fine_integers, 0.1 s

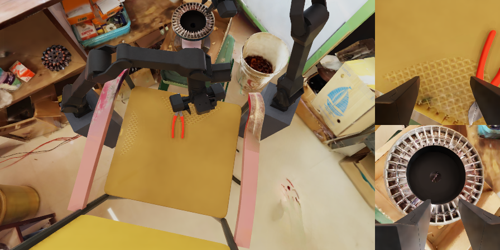R 295 -100 264, -2 44 -90, 92 37 16, 32. L -42 -62 136, -33 -7 -94, -25 97 2, 58. Camera -294 -11 903, 25 -1 -97, -3 -100 0
29525,-9978,26408,-15398,-23644,-5352,3170,-4159,-6154,13621,3631,-27788,400,5811

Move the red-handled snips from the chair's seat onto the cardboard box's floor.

29526,-9978,26409,-15403,-23651,-5365,3174,-4160,-6151,13614,3632,-27788,397,5945
